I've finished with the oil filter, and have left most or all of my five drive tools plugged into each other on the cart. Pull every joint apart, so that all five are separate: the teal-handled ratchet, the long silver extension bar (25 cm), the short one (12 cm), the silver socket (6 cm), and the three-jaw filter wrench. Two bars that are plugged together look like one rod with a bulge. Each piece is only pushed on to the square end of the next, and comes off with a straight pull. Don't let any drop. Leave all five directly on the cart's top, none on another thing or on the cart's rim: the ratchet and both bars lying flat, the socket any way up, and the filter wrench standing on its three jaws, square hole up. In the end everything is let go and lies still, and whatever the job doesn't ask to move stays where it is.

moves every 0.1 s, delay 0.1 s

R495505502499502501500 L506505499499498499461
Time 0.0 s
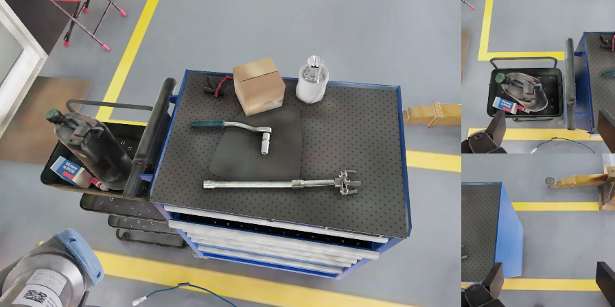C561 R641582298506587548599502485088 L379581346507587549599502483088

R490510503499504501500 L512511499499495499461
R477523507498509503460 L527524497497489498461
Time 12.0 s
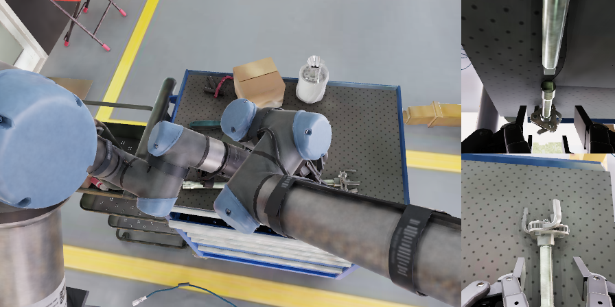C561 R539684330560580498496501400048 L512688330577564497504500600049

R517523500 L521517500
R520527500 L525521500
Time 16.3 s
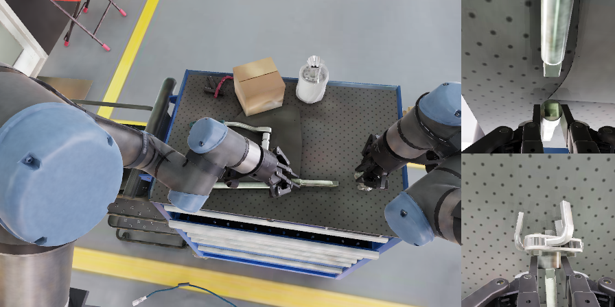C561 R561685329480598505489503401023 L524697330564577497504500600022

R506496500504503539490 L499507499
R506499500504502538490 L499504499
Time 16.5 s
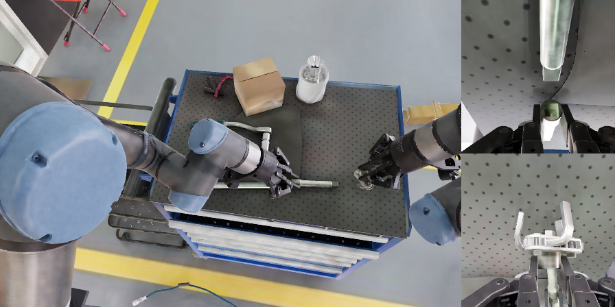C561 R562683329456590508487503401023 L524698330564577497504500600022

R507501499504502537490 L499503499
R506505499503502529490 L499503499
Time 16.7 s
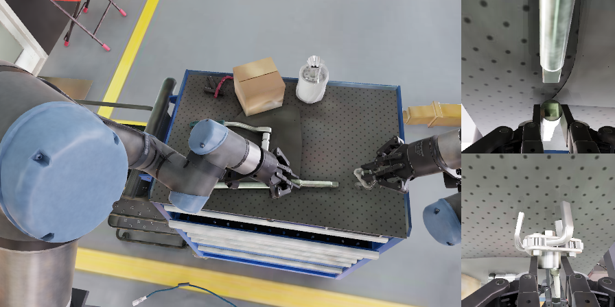C561 R563683330432572512485502401023 L524698330564577497504500600022

R505507499502502523490 L499503499
R502509500501501512490 L499502499
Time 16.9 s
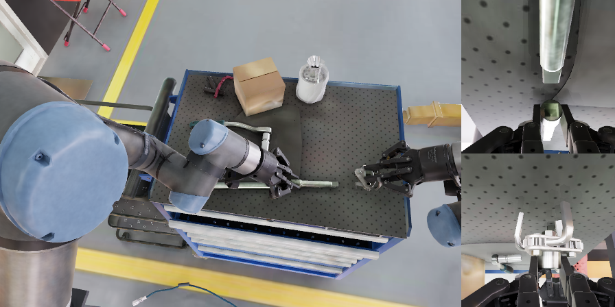C561 R564683329420558514483501401023 L524698330564577497504500600022

R501510501501500506490 L499502499
R500508501 L499502499
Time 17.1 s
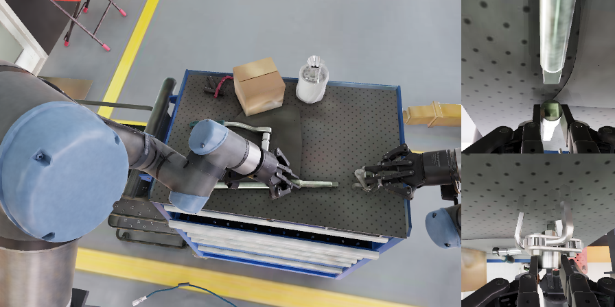C561 R564685329416552515483500402023 L524698330564577497504500600022

R500506501 L499502499
R501502500 L499502499
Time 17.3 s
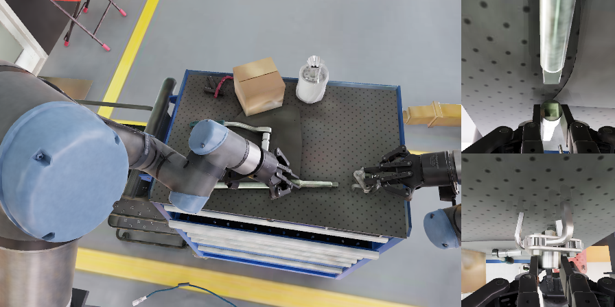C561 R564686329415551515483500401023 L524698330564577497504500600022

hold
hold
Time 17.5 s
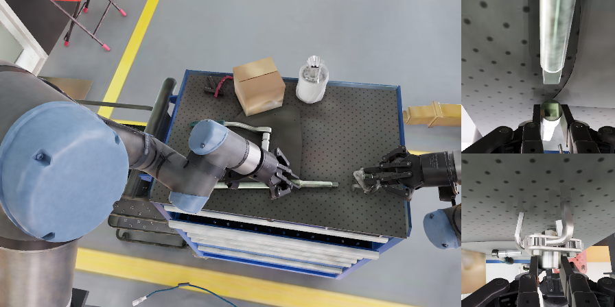C561 R564686329415551515483500401023 L524698330564577497504500600022

hold
hold
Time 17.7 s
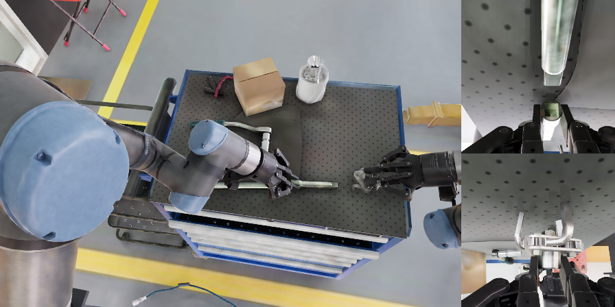C561 R564686329415551515483500401023 L524699330563577497504500600022

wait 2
R500501500499500500525 L500500500500500500527
R500501500499500500525 L500500500500500500527
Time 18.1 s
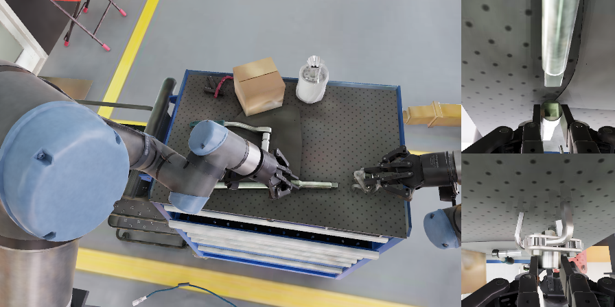C561 R564686329415551515483500401023 L524699330563577497504500600022

R500500500500500500525 L500500500500500500527
R500500501500500499517 L500500500500500500518
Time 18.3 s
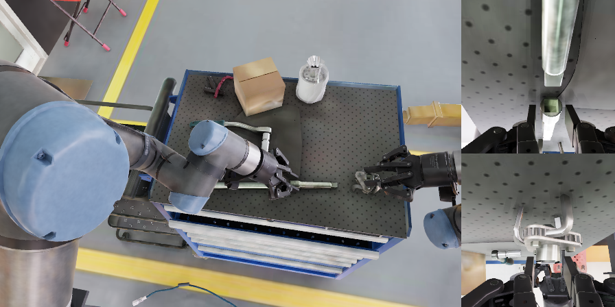C561 R564687329415551514483500401037 L524699330564577497504500600037

R500500501500500499506 L500500500500500500505
hold
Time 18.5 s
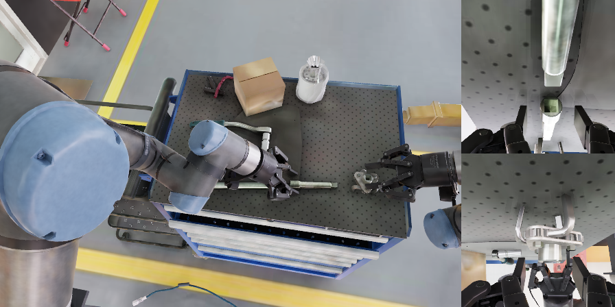C561 R564687329415551515483500401048 L524699330564577497504500600049

hold
hold
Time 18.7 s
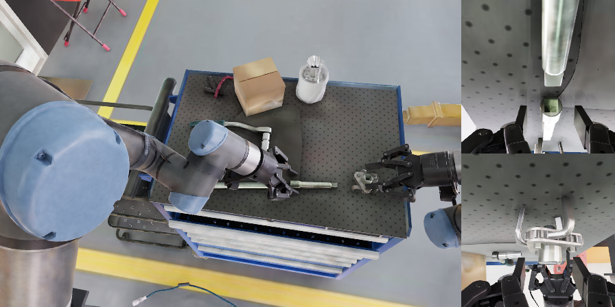C561 R564687329416552514483500401048 L524699330564577497504500600049

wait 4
R502495500 L498495500
R505491499 L496490500
R507482499502499498500 L491479505501501504500
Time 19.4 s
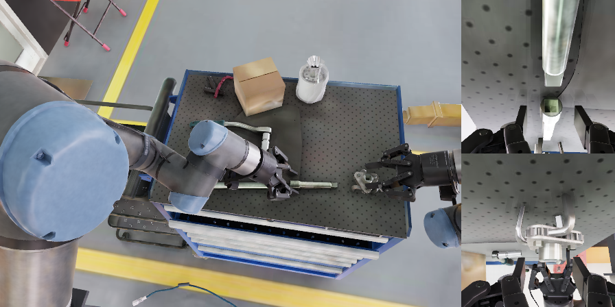C561 R565686329416552514483500401048 L523698330563577497504500600049

R507478499504497496500 L488472510501502507500
R493480503510491487500 L483471528504504518487
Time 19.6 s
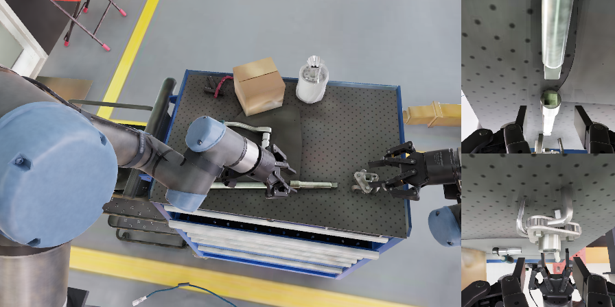C561 R566683329416553514484501401048 L522695330561579497505500600049

R480488506514486479500 L481476542505506527487
R461498510521480470500 L478482559508508540488
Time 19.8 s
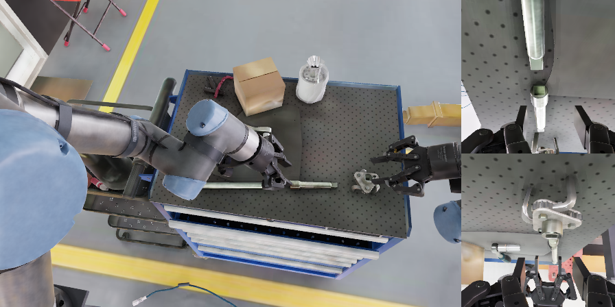C561 R566680329418556514487505401048 L519691333556583496506500600049

R453503514524477466500 L477487566508510546500
R446507515526475464500 L477490569508510548500
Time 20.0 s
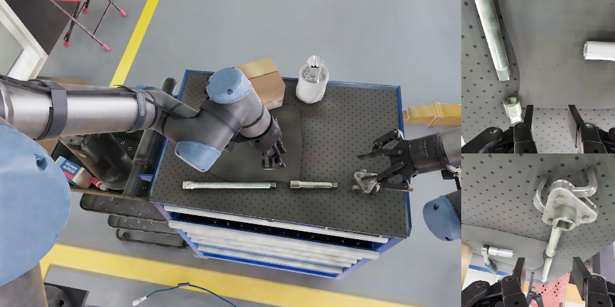C561 R560679331428568512501518402048 L515688343536593498511498599036

R447507516526475463500 L478492566507510546500
R447507516526475463500 L483493551506508536500
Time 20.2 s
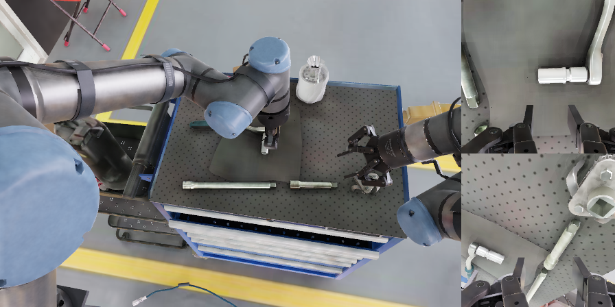C561 R548681334447584515527534410048 L510685359498600503520498598036

R447506516526475463500 L487494539505506528500
R446506516526475464500 L493497519503503514500
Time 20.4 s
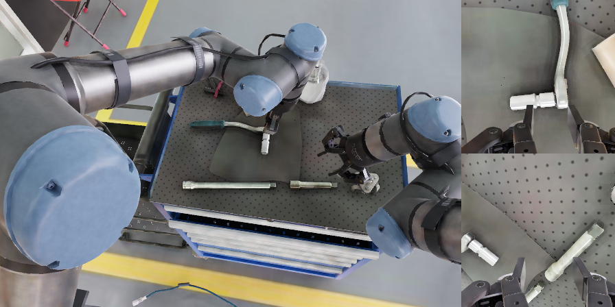C561 R538682337465591523549539422048 L507684368476597507526500597036

R446508516525475463500 L498498510501501507500
R446508516525475463500 L500500500
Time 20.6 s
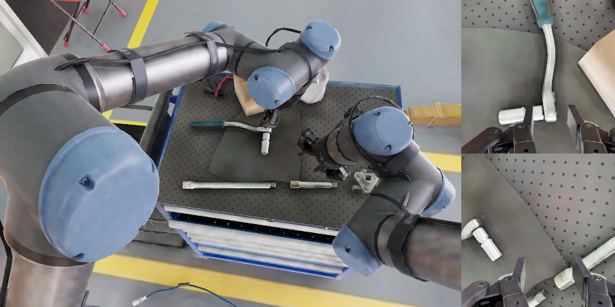C561 R529683340482592534569537438048 L506684372467594509527500596036

R446507516525476463500
R451507514524477467500
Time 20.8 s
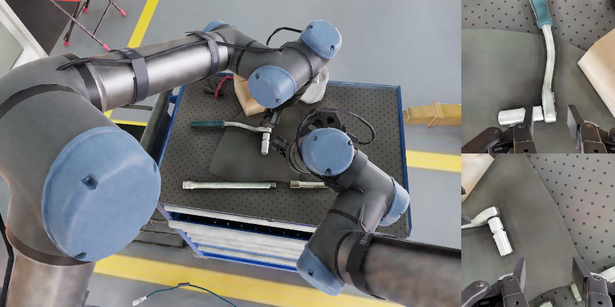C561 R519684343497588547585527455048 L506684372467594509527501596036

R455506514521480469500
R470505509514486479500
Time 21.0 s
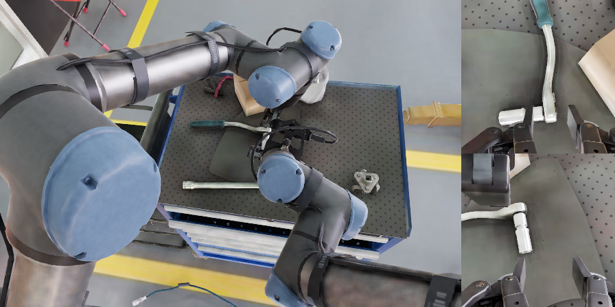C561 R510684346507580560595514471048 L506684372467594509527501596036

R479503506509491486500
R493503502504496494500
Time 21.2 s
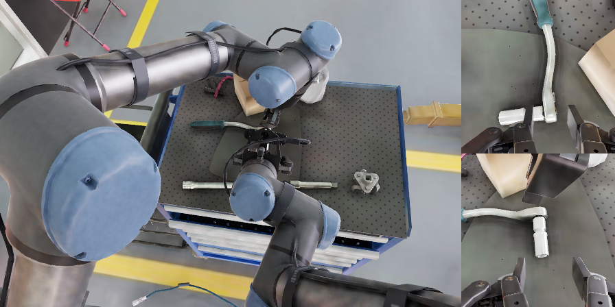C561 R504685347512573568598503480048 L506684372467594509527501596036

R496503501502498497500
R500502500
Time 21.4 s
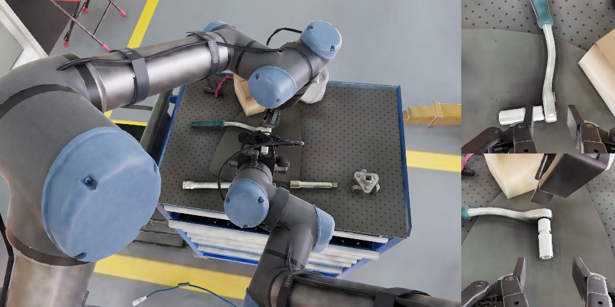C561 R503685348512571570598500483048 L506684372467594509527501596036

R500502500
R501502500
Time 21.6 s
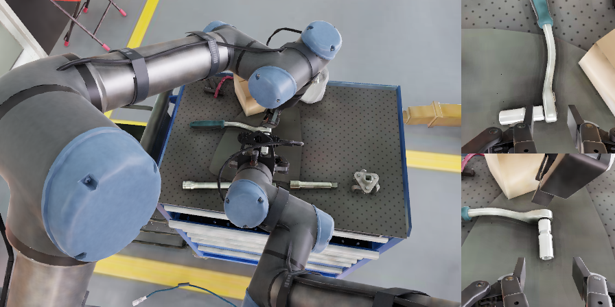C561 R503685348512570570598500483048 L506684372467594509527501596036

R501502500
R501502500
R501502500
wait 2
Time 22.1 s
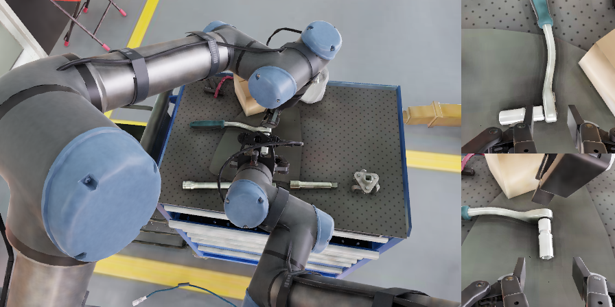C561 R503685348512571570599500483048 L506684372467594509527501596036

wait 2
R500503503 L498504501
R501506506 L497508501
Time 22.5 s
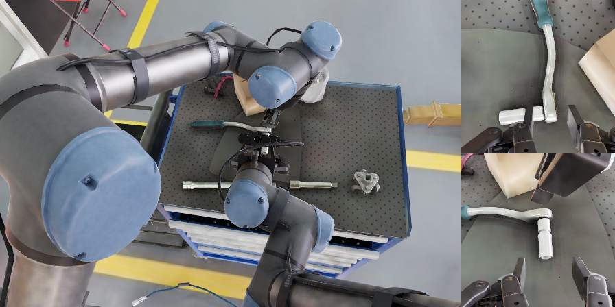C561 R503686348512571570599500483048 L506684372467594509527501596036

R502514513500499500500 L493518502500499500500
R502519519500498500500 L490527503500498500500
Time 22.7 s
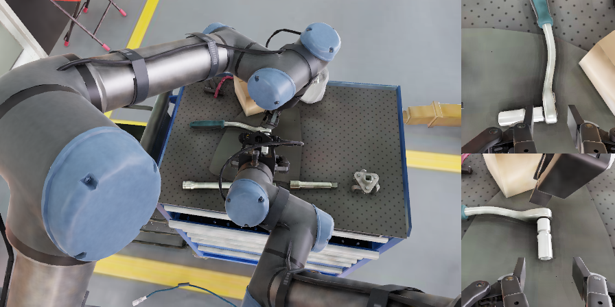C561 R503687349512571570599500483048 L505685372467594509527500596036

R503523523 L487533503
R503522523500498500500 L488533503
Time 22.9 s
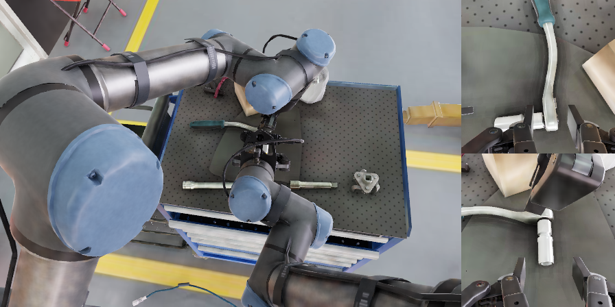C561 R504690352512571570599499484048 L504688372467594509526500596036

R502518518 L490527502
R501515514 L492522502
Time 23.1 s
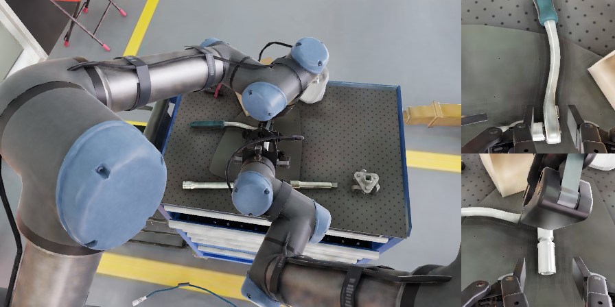C561 R505695357511571570599499485048 L501695373467594509526500597036

R500509509 L495513501
R500505506 L496510501
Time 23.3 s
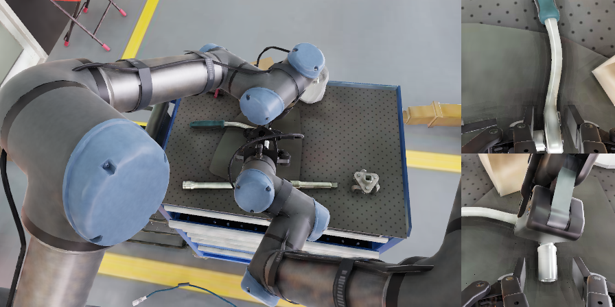C561 R505698359511571570599499486048 L500698373467594509526500597036

R499500503500500501472 L498504501500499500485
R499498501500500501472 L498502500500499500485
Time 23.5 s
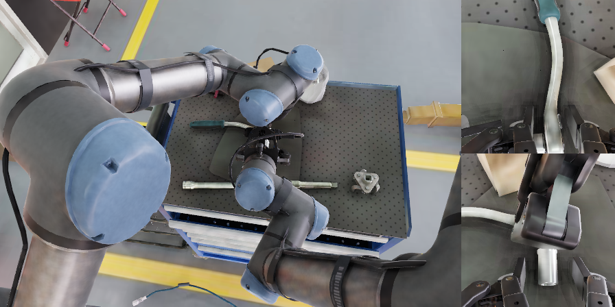C561 R505699360511571570599499486048 L500699373467594509526500597036

R499498501500500501460 L499501500500499500465
R499498501500500500468 L499501500500500501479
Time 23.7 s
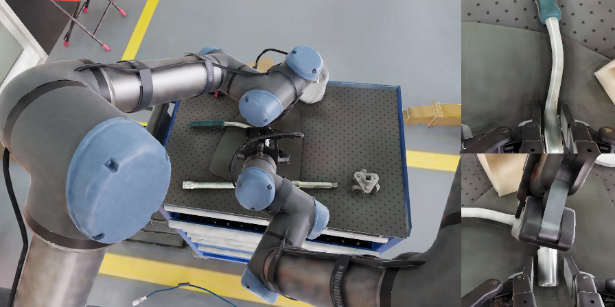C561 R505699360510571570599500486026 L500700373467594509525500597021

R499498501500500500481 L500500501500500500480
R499498501500500500482 L500501500499500500485
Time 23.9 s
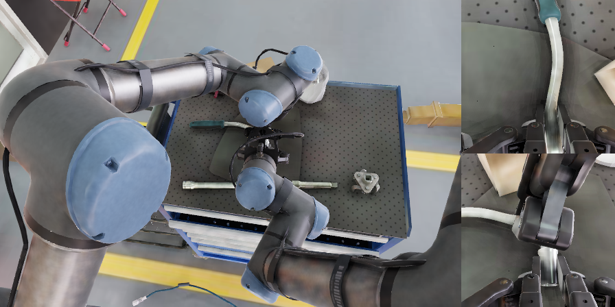C561 R505699360510571570599500486018 L500700374467594509525500597016

R500498500501500500482 L500501500499500500485
R500498500501500500482 L500501500499500500485
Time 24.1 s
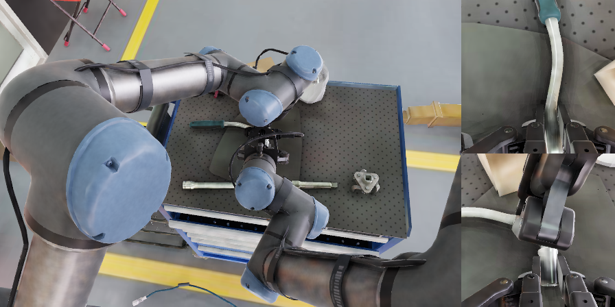C561 R505699360510571570599500486018 L500700374467594509525500597016

R500498501
R499499500
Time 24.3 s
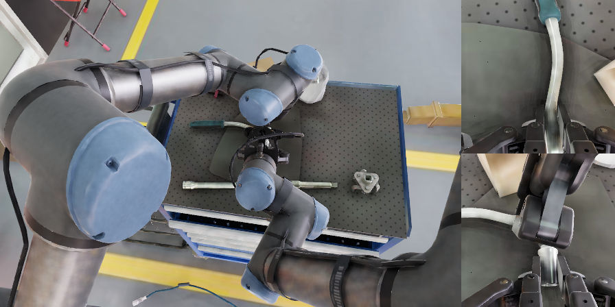C561 R505698360510571570599500486018 L500699374467594508525500597016

R499499500
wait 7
R500497501500500499490 L500499500
R500495501499500498490 L500497499500500498490
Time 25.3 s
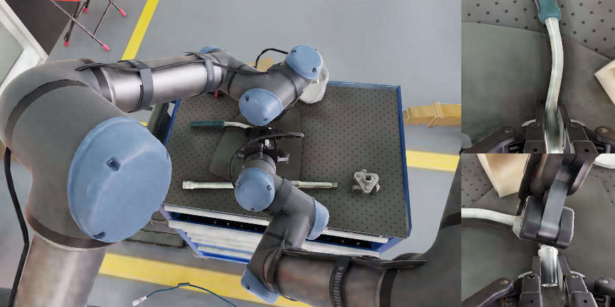C561 R505698360511570570599500486018 L500700374467594508525500597016

R500492500499500497490 L500494499500500496490
R500489499499500496490 L500492499500500495490
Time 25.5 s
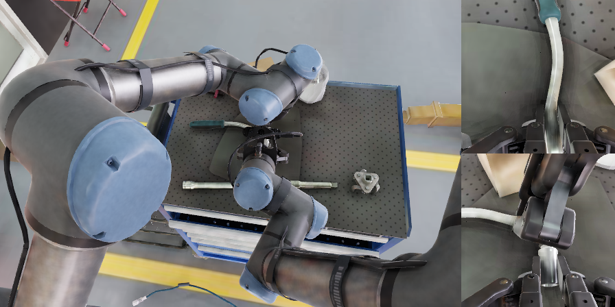C561 R505698360512571570599498486018 L500699374468594508525500597016

R499491497500500496490 L500493499499500496490
R499493496 L500494500
